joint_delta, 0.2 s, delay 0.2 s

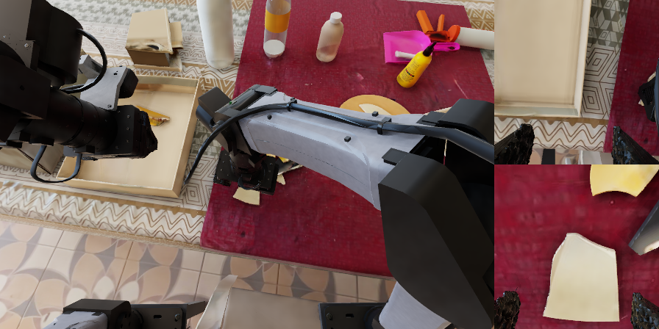R joints 41 113 80 -56 0 54, 270 12 29, 1 1 -100, -22 -97 -1, 74. L joints -3 75 72 -67 9 -4, 280 190 186, 32 -17 -93, -5 -99 16, 53. Camera 61 10 552, 44 0 -90, -1 -100 0

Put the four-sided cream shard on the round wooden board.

R497523495509498492501 L500500500500500500501
